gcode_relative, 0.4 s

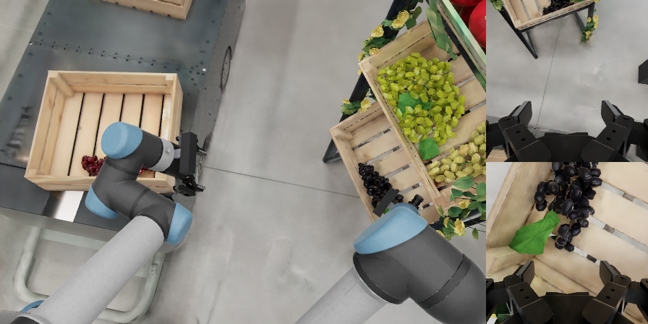R 571 -488 525, 32 -33 -89, 80 -40 44, 80. L 494 133 796, 17 -48 -86, -98 -19 -9, 85. Camera 168 -42 1788, 35 7 -93, 20 -98 0

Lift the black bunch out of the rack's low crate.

T1 G91 G1 X7.6 Y-5.2 Z-21.4 A-0.1 B0.0 C0.0 S55.5
T2 G91 G1 X0.0 Y0.0 Z0.0 A0.0 B0.0 C0.0 S84.8
